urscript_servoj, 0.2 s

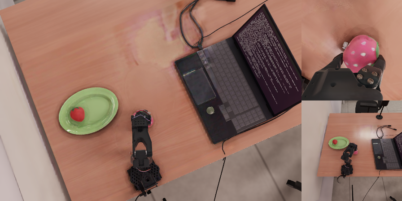R joints 23 -14 44 59 -21, 144 -66 23, 1 0 -100, 68 -73 0, 56. Camera -96 15 1587, 19 -9 -98, -44 -90 0
servoj([0.4052, -0.2360, 0.7642, 1.0313, -0.3605])
rq_move(131)

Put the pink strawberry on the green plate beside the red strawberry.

servoj([0.3973, -0.3021, 0.6485, 1.2186, -0.3633])
rq_move(219)
